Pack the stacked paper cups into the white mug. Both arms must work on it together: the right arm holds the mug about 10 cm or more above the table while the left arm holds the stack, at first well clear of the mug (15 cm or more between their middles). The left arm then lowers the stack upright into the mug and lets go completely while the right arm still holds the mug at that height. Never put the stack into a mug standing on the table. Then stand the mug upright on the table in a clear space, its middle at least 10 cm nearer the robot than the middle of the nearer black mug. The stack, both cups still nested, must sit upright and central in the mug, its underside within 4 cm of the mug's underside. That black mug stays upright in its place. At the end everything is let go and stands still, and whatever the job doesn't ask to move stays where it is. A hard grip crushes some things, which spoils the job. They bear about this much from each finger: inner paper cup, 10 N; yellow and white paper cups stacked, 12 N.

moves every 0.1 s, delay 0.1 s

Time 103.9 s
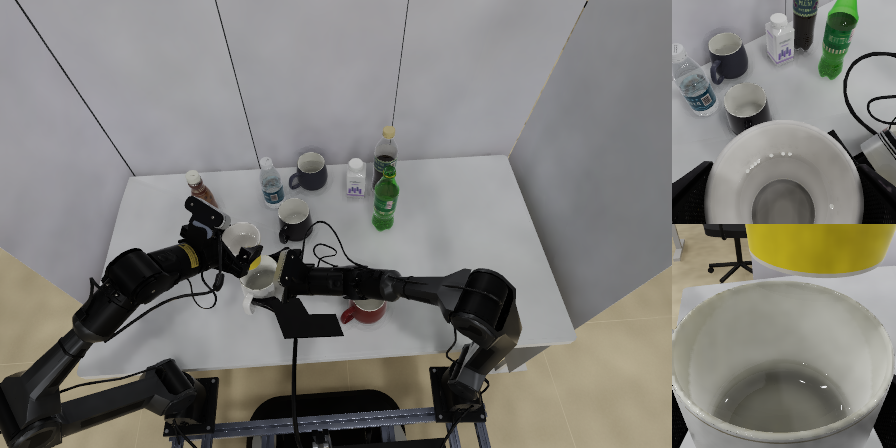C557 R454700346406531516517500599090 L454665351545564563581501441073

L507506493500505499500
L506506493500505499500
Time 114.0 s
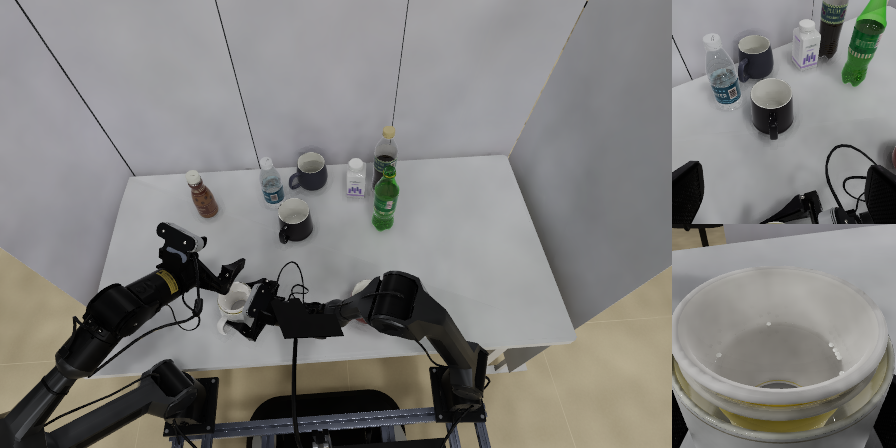C557 R435731345409530529530500595090 L443671348542555572586501450087

R500502500500500499508
R502502503
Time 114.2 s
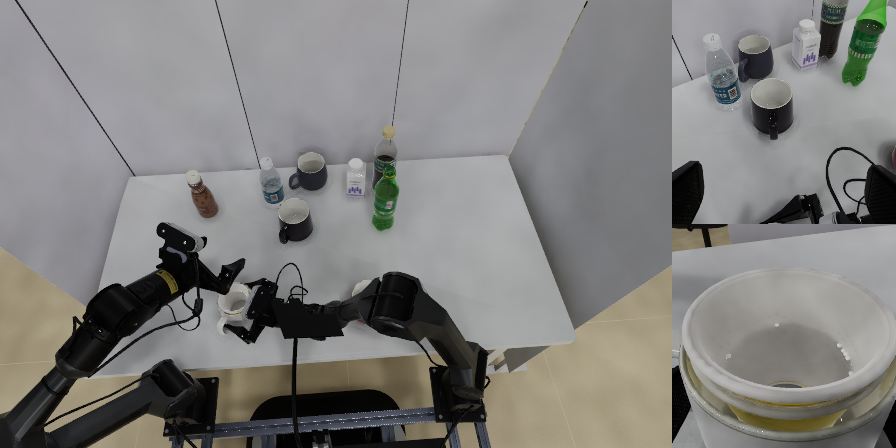C557 R434730343409530528530501595099 L443671348542555572586501450087

R502502504
R502502504
R513502499
R524501494
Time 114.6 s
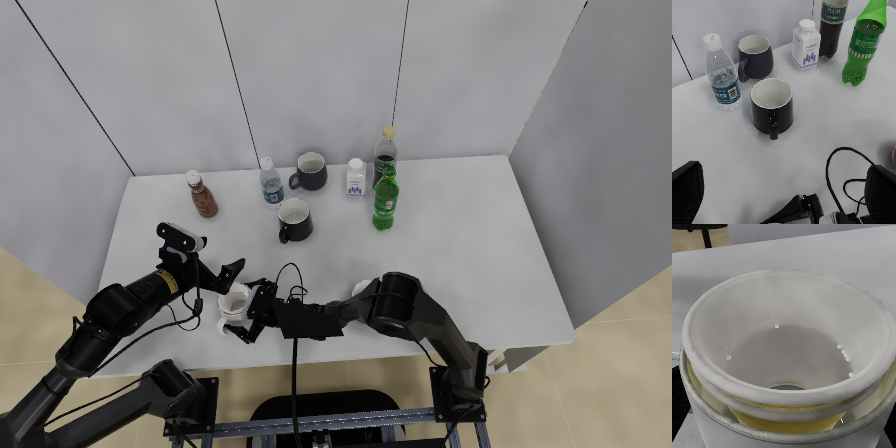C557 R435730343409530528530501595099 L443671348542555572586501450087

R530494491499500499500
R530485491499500498500
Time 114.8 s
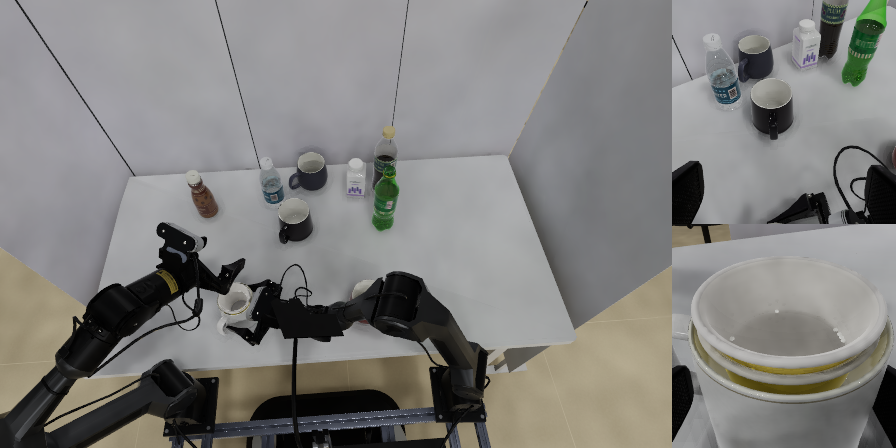C557 R439731342409531528530501595099 L443671348542555572586501450087

R526466493
R524453493
